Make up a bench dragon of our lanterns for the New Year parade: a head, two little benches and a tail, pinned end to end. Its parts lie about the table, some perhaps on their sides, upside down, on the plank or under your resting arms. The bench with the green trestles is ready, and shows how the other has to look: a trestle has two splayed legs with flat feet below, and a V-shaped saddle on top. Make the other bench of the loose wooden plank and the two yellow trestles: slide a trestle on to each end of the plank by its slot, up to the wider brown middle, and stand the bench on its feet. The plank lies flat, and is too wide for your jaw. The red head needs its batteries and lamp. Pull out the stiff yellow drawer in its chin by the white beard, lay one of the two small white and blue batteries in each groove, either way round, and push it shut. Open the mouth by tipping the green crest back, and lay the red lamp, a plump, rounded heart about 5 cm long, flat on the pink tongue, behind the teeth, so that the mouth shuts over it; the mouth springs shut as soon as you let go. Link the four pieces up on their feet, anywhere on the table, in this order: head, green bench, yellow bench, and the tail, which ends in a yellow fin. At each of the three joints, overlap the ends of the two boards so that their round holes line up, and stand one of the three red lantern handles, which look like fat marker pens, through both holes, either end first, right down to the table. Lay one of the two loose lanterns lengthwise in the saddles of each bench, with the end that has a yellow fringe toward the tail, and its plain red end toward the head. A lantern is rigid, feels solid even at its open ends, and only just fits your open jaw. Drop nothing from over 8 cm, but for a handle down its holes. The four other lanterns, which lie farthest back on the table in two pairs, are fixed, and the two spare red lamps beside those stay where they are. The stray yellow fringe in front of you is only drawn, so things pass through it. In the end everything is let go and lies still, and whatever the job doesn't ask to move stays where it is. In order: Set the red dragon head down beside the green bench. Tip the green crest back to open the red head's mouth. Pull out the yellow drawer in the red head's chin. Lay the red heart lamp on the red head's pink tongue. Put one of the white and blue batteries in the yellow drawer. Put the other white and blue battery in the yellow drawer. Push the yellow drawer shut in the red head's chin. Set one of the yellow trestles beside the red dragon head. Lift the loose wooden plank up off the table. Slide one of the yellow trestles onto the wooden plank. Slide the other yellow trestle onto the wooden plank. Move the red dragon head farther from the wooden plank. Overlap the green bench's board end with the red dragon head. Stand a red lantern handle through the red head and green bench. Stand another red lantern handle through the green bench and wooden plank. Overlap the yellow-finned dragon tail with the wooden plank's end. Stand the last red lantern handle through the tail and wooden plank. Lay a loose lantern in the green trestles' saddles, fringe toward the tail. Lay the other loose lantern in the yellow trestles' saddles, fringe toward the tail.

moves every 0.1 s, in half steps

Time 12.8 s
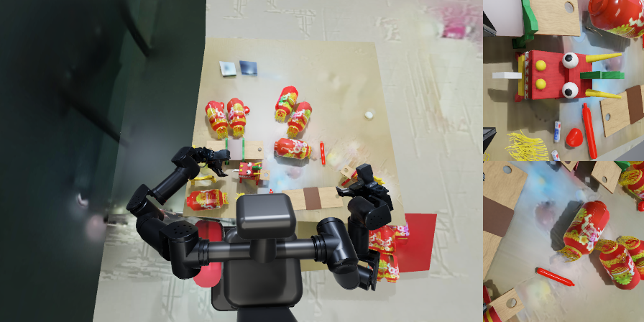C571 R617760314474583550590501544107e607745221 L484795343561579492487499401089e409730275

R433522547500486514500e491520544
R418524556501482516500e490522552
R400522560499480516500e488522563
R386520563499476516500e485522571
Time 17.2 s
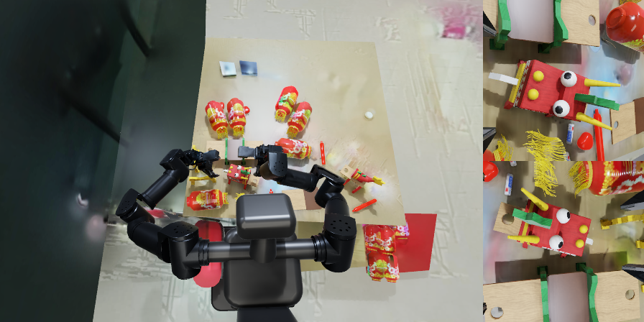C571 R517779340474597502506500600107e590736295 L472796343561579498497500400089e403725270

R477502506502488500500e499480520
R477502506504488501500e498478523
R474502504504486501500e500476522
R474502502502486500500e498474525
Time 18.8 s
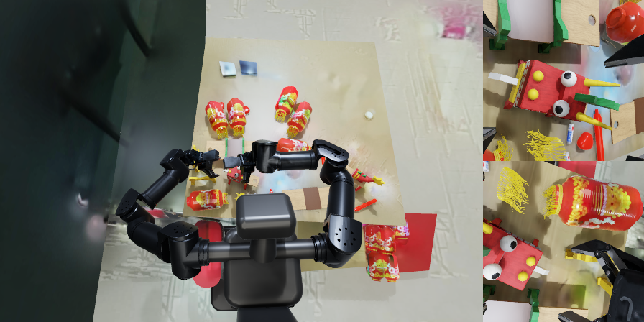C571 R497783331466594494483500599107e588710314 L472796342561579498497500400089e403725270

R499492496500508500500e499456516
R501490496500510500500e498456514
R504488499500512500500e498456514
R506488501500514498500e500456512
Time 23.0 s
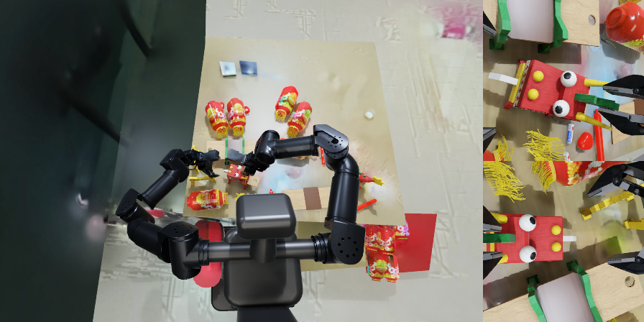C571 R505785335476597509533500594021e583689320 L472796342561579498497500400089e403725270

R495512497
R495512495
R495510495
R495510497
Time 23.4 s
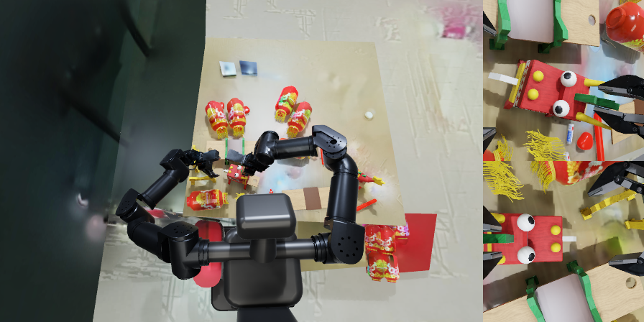C571 R504787335476597509533500594021e583690320 L472796342561579498497500400089e403725270

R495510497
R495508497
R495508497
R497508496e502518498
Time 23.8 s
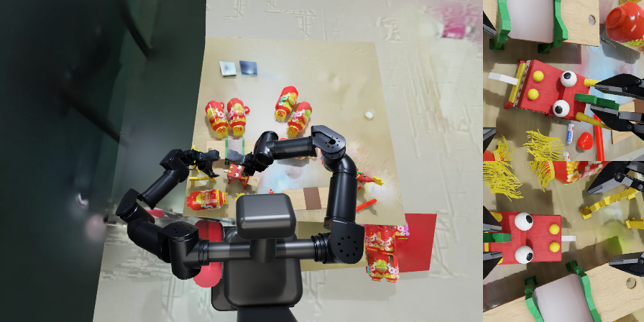C571 R504788335476597509533499594021e582691319 L472796342561579498497500400089e403725270

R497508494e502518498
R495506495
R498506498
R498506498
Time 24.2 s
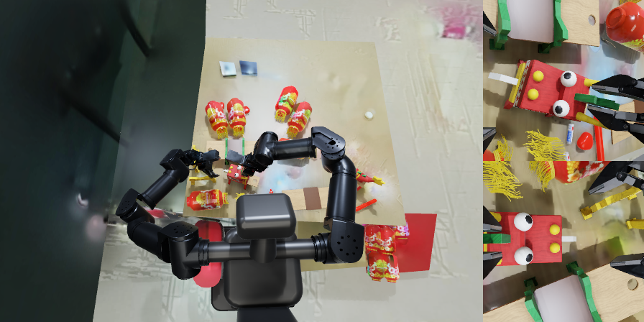C571 R504789335476597509533500594021e582693319 L472796342561579498497500400089e403725270

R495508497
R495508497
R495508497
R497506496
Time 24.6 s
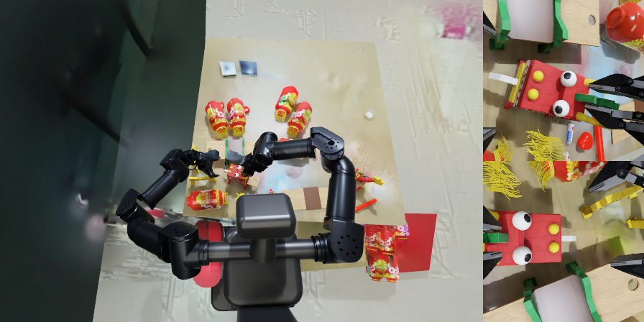C571 R503790335476597509533500594021e582694319 L472796342561579498497500400089e403725270

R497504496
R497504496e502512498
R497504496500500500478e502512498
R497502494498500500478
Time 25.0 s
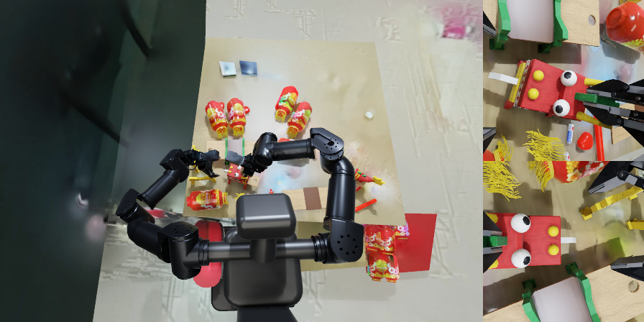C571 R503790335476597509533500594010e582695319 L472796342561579498497500400089e403725270

R500500498500500500489
R500500500500500500490
R500500500500500500490
R500500500500500500490
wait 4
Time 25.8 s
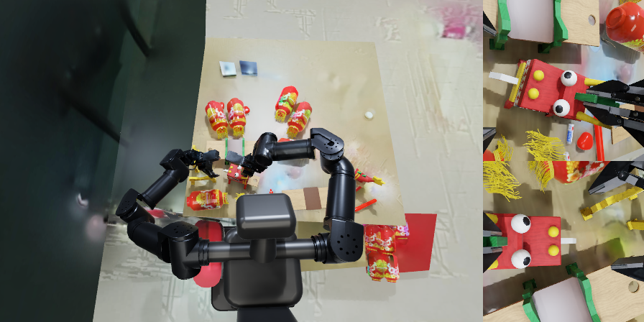C571 R503791335476597508533500594010e582695319 L472796342561579498497500400089e403725270

L501514504500512502481
L501526508501524504481
L499520508500514502486
L497518509500510502477
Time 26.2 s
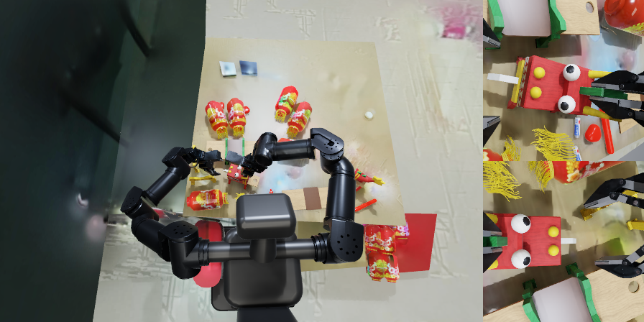C571 R503791335476597508533500594010e582695319 L472799343559580491485500401067e406727274

L497522507501514504480
L501522508501516504487
L499512506500508502500
L497510507498506500480
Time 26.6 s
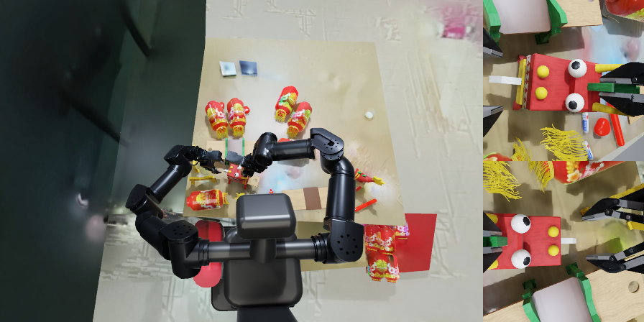C571 R503791335476597508533500594010e582695319 L473802344557581487477500403051e409728277

L497514505498508502480
L499516506500508502487
L499514504500510502500
L497514505500510502500
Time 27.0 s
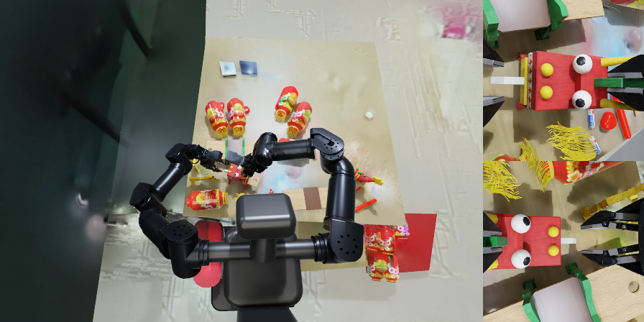C571 R503791335476597508533500594010e582695319 L473805345555581482469500405031e413729280

L499510504500506502500
L498506502
hold
hold
L496502499
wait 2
L511522494
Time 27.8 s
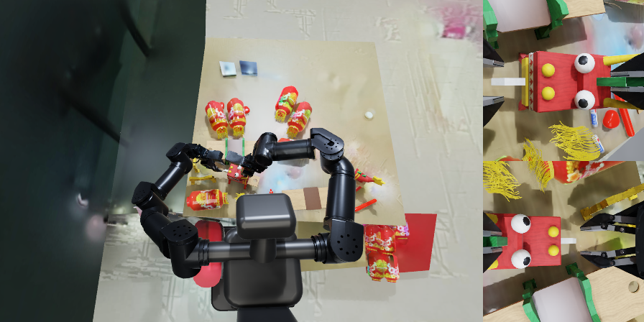C571 R503791335476597508533500594010e582695319 L473806346554582482468500405031e415730281

L525542490
L532546485
L528542487
L519530493
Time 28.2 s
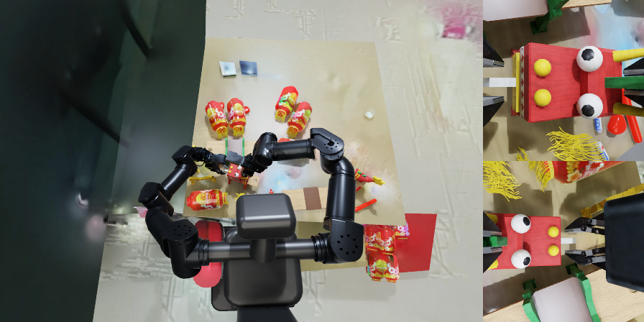C571 R503791335476597508533500594010e582695319 L478814344554582481468500405031e419733282

L515520494
L506508497
L504502497
L502502498500500500468
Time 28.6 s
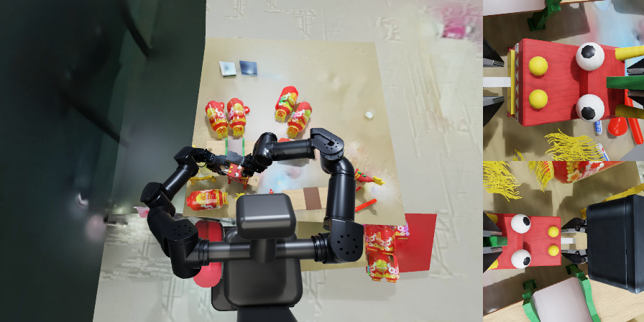C571 R503791335476597508533500594010e582695319 L479816343554582481468500405025e420734282

L500502498500500500468
L500500498500500500481
L502500498500500500491
L502500498500500500491
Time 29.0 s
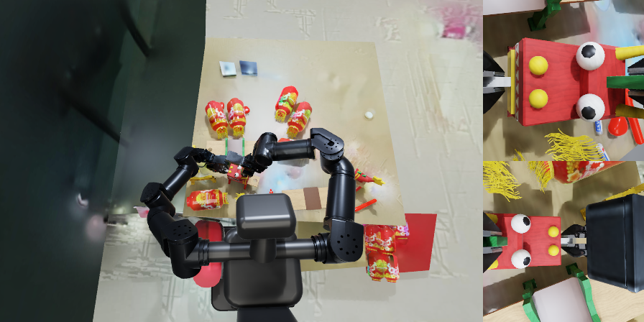C571 R503791335476597508533500594010e582695319 L479816343554582481468500405010e420734282

L502500500500500500491
L486500504
L469500509
L458500515
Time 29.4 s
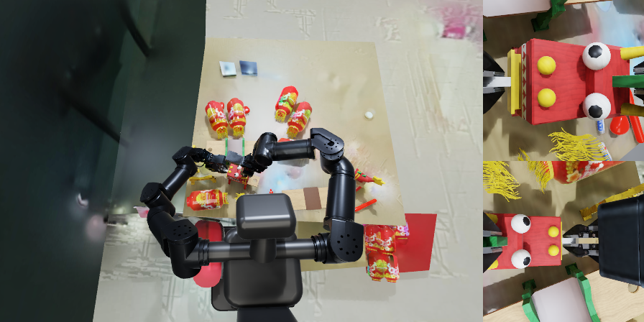C571 R503790335475597508533500594010e582695319 L476816344555582481467500405010e420733283

L454500515
L454500515
L456500515
L458500515
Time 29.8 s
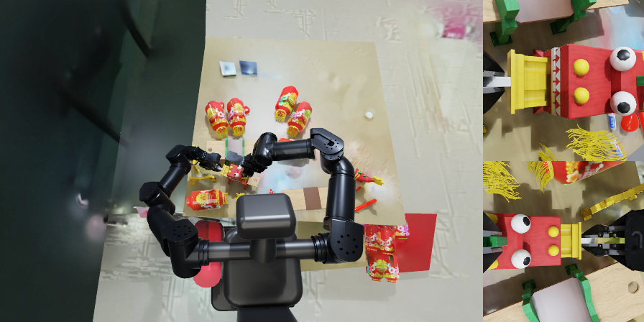C571 R503790335475597508533500594010e582695319 L468816347555582481467500405010e420732284

L462500514
L466500514
L471500511
L483500507
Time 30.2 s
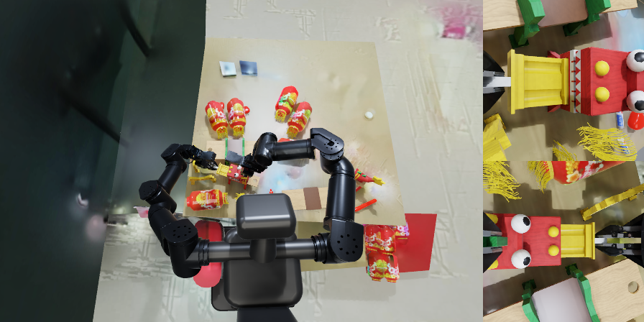C571 R503790335475597508533500594010e582695319 L463816349555582481467500406010e421731286

L491500506
L492500503500500500519
L492500503500500500519
L494498503500498502516
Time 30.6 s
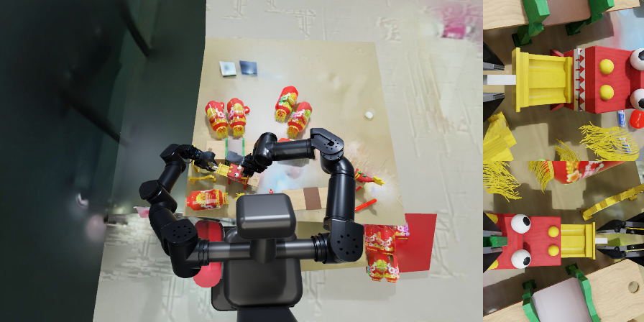C571 R503791335476597508533500594010e582695319 L462816349554582481467500405026e422731287

L499496504500500500505
hold
hold
hold
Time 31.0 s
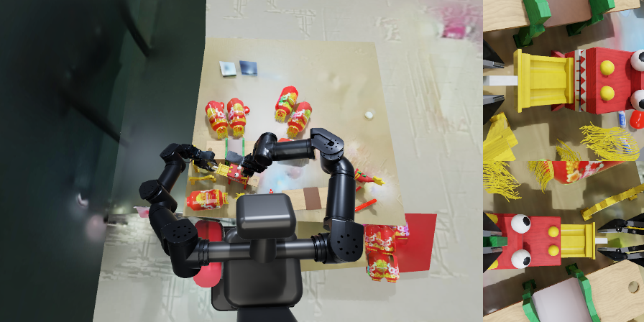C571 R503791335476597508533500594010e582695319 L462816349554582481467500406029e421731287

hold
L485472506
L466446514
L464414516
L479396509
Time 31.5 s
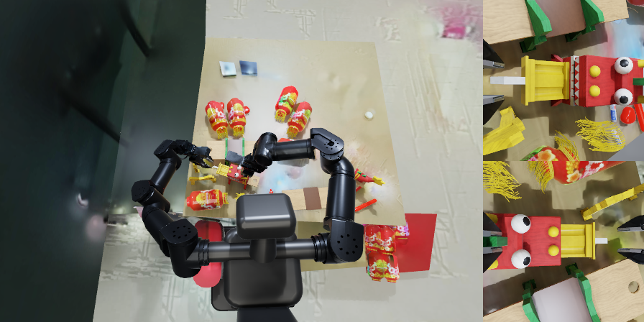C571 R503791335476597508533500594010e582695319 L457804351555581480468499405029e415727285

L495432505
L498478502
hold
L497502496
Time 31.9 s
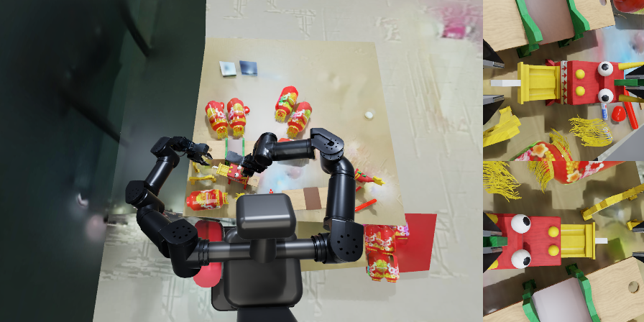C571 R503791335476597508533500594010e583696319 L457798351555581481467500406029e411724283

L497502496
L498502498
L498502498
hold
R504500497504500512490
R508500497508500525490
R511502492509500529490
